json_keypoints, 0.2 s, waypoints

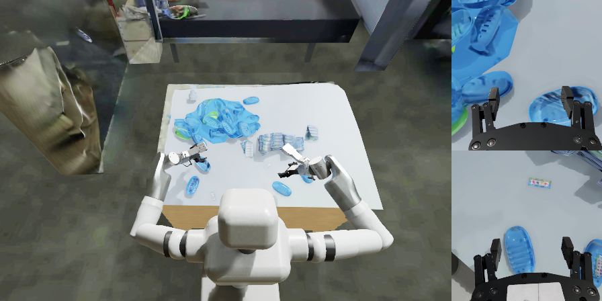R 416 -217 165, 40 37 -84, 69 -73 0, 70. L 540 223 118, 58 -49 -65, -81 -44 -39, 70. Camera -152 45 1298, 51 3 -86, 3 -100 -2
{"right": {"points": [368.3, -261.7, 265.8, 385.1, -184.7, 164.8, 446.7, -250.0, 165.1]}, "left": {"points": [470.1, 282.1, 196.0, 503.4, 202.9, 101.0, 576.1, 242.6, 135.9]}}

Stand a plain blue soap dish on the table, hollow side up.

{"right": {"points": [364.2, -247.8, 221.6, 352.3, -194.0, 105.9, 420.0, -253.0, 106.4]}, "left": {"points": [482.6, 285.0, 205.4, 498.3, 216.8, 98.1, 577.9, 237.1, 134.4]}}
